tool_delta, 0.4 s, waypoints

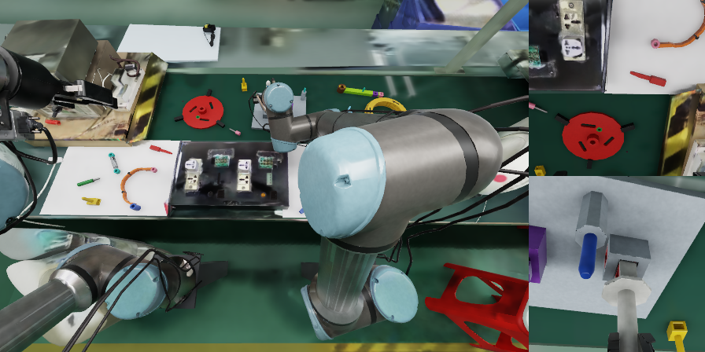R 16 630 601, -8 72 69, -99 0 -12, 16. L -365 336 305, 0 88 48, -100 0 0, 87. Camera 753, 0 93 38, 100 0 0

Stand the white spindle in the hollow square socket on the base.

R507500508499500499484
